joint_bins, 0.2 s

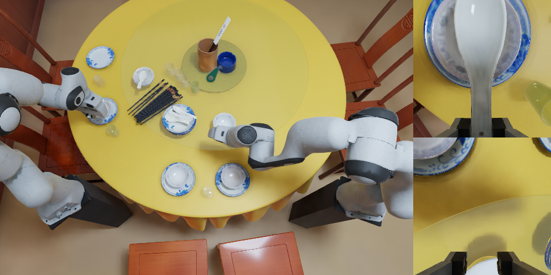R joints 16 29 -18 -120 -19 165 -35, 244 -80 126, 32 21 -92, 17 95 27, 28. L joints 6 7 29 -150 -3 142 51, 374 594 109, -23 7 -97, -28 -96 -1, 17. Camera -225 -5 1264, 39 2 -92, 1 -100 -1

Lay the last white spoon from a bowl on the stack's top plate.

123 127 133 131 121 121 105 90 122 121 121 131 138 120 134 9
